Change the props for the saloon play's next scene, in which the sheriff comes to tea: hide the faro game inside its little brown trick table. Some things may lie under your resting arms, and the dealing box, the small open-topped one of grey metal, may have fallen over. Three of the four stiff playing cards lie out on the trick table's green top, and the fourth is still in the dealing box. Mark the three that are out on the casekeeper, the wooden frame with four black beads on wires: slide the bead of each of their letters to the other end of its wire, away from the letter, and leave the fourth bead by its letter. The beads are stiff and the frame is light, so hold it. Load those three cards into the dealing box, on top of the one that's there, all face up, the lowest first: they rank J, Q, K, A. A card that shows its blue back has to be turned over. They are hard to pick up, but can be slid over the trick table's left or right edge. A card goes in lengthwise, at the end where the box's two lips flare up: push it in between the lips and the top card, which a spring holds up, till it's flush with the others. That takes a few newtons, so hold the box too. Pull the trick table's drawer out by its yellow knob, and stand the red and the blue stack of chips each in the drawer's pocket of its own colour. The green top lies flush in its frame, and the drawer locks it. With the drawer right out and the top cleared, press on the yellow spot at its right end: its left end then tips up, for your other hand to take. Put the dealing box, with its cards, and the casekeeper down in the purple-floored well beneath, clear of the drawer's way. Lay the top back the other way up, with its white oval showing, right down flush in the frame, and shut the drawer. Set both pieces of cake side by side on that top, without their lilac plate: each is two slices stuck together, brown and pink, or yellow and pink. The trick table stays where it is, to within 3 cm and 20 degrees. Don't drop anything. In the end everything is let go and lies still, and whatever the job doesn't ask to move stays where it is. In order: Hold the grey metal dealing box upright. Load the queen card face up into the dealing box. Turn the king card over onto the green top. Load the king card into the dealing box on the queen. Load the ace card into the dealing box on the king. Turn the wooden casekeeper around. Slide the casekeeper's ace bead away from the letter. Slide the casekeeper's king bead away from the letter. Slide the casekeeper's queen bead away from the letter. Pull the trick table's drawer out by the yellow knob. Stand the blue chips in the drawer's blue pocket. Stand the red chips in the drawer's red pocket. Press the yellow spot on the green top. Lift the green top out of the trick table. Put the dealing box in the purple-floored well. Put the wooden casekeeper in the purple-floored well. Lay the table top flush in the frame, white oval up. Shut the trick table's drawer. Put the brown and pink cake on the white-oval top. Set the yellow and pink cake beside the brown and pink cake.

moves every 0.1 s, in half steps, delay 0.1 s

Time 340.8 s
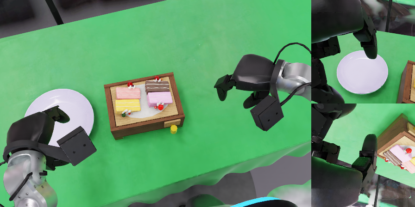C567 R554646313488599496404489527044e595608274 L456641288525596512512509401076e456632221

hold
hold
hold
hold
hold
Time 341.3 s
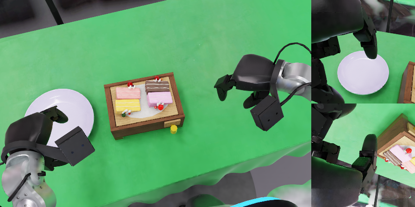C567 R554646313488599496404489527044e595608274 L455640287525596512512509401076e456632221

hold
hold
hold
hold
hold
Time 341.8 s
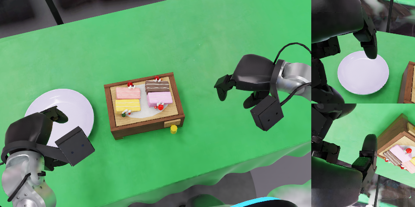C567 R554646313488599496404489527044e595608274 L455640287525596512512509401076e455632221

hold
hold
hold
hold
hold
